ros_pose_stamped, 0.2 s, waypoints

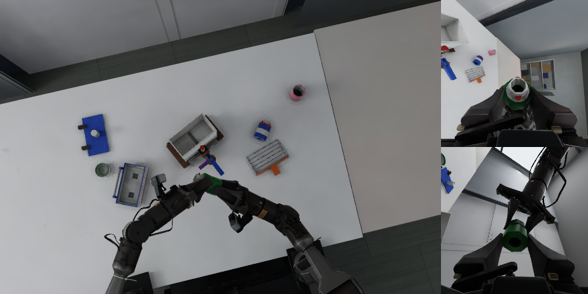R 296 -65 358, 59 76 28, -44 2 90, 47. L 318 -33 371, 40 -88 -27, -8 -33 94, 45. Camera 237 -64 1499, 15 -3 -99, -22 -98 0
right_pose: {position: {x: 0.2964, y: -0.0646, z: 0.3581}, orientation: {x: 0.086, y: 0.596, z: 0.696, w: 0.391}}
right_gripper: {position: 0.0472}
left_pose: {position: {x: 0.3183, y: -0.0334, z: 0.3708}, orientation: {x: 0.793, y: 0.085, z: 0.190, w: 0.573}}
left_gripper: {position: 0.0448}

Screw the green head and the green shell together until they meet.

right_pose: {position: {x: 0.2960, y: -0.0626, z: 0.3628}, orientation: {x: 0.266, y: 0.533, z: 0.790, w: 0.142}}
right_gripper: {position: 0.0030}
left_pose: {position: {x: 0.3179, y: -0.0338, z: 0.3731}, orientation: {x: 0.790, y: 0.094, z: 0.179, w: 0.579}}
left_gripper: {position: 0.0345}
